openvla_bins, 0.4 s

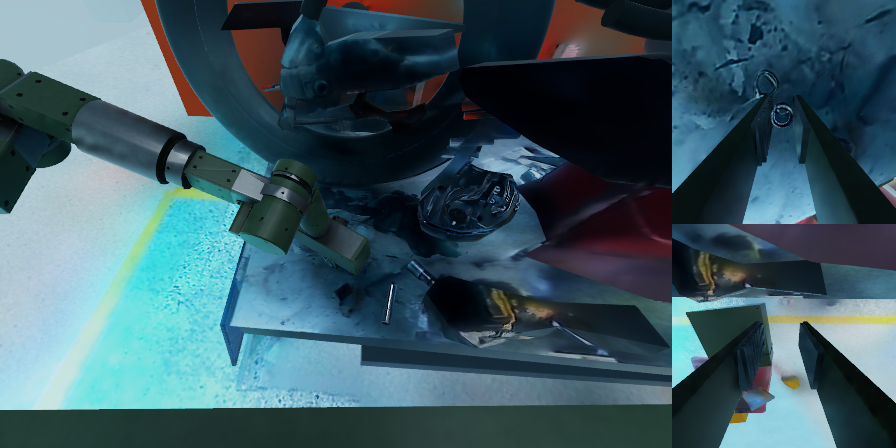R 406 107 340, -1 61 79, 100 8 -5, 31. L -5 67 619, 15 42 89, 82 45 -35, 17. Base. Head 0 52. Camera 555, 0 -61 -79

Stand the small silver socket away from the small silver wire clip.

128 128 128 128 128 128 88 128 128 126 127 127 128 12 128 128 128 128 128
